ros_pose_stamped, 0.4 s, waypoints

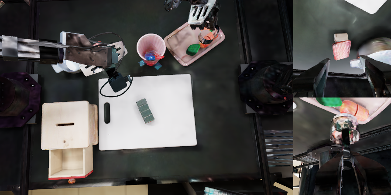R 182 -244 159, -22 -46 -86, 90 -43 -1, 10. L 131 128 79, 37 22 -90, -48 87 1, 51. Camera -134 -23 712, 17 0 -99, -5 -100 -1
right_pose: {position: {x: 0.1817, y: -0.2442, z: 0.1586}, orientation: {x: 0.815, y: 0.515, z: -0.227, w: 0.140}}
right_gripper: {position: 0.0103}
left_pose: {position: {x: 0.1313, y: 0.1281, z: 0.0785}, orientation: {x: -0.243, y: 0.945, z: 0.060, w: 0.212}}
left_gripper: {position: 0.0512}

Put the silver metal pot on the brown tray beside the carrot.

right_pose: {position: {x: 0.2415, y: -0.2500, z: 0.1284}, orientation: {x: 0.818, y: 0.507, z: -0.233, w: 0.138}}
right_gripper: {position: 0.0000}
left_pose: {position: {x: 0.1314, y: 0.1280, z: 0.0788}, orientation: {x: -0.242, y: 0.945, z: 0.061, w: 0.212}}
left_gripper: {position: 0.0522}
